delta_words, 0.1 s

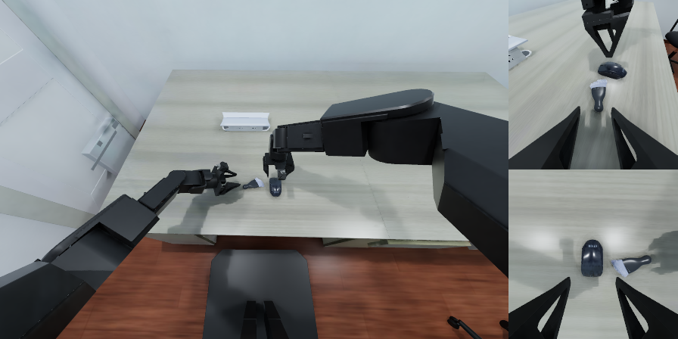R 90 582 320, 0 97 -26, -100 0 0, 69. L -79 595 301, 82 50 29, 34 0 -94, 47. Base. Camera 679, 0 86 51, 100 0 0

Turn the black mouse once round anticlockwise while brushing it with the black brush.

R tipaway 0 open 1 L left 8 down 3 near 3 tipleft 1 open 1 B500500500
